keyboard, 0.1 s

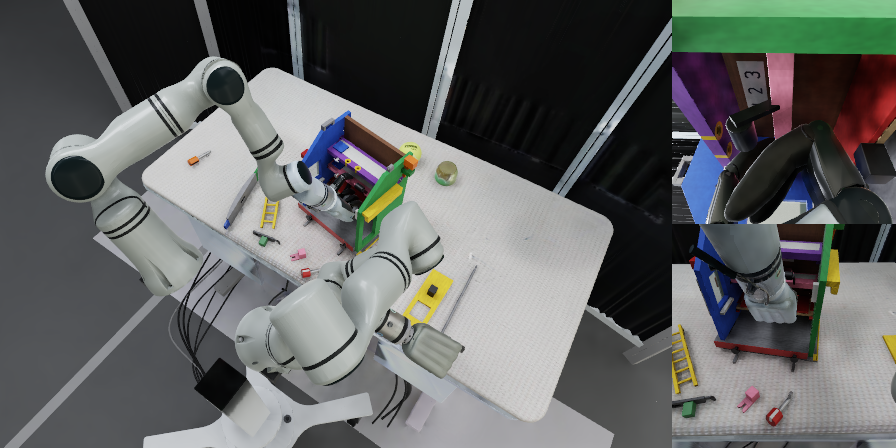R 231 933 318, 41 66 63, 84 0 -54, 34, tips -17 95 113, -33 123 135, -29 87 77, -41 86 60, -60 81 54. L 40 845 697, 25 -3 97, 2 100 3, 11, tips 14 97 105, 40 108 134, 36 84 80, 48 85 63, 64 81 53. Camera 976, 0 83 55, 100 0 0

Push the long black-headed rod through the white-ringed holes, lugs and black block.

R> d1 f5 w1 L> x11
